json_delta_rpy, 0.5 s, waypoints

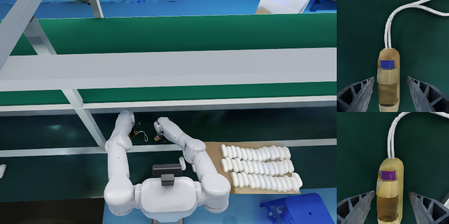R 520 35 16, 15 7 -99, -90 -41 -17, 43. L 553 255 18, 9 1 -100, -97 -23 -9, 43. Camera -173 9 1390, 55 -3 -83, -4 -100 0

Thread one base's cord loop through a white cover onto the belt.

{"right": {"position": {"x": -1.0, "y": 0.4, "z": -1.0}, "rotation": {"roll": 0.0, "pitch": 0.1, "yaw": 0.0}, "grip": 0.54}, "left": {"position": {"x": -1.0, "y": 0.6, "z": -0.6}, "rotation": {"roll": 0.4, "pitch": 0.1, "yaw": -0.1}, "grip": 0.53}}
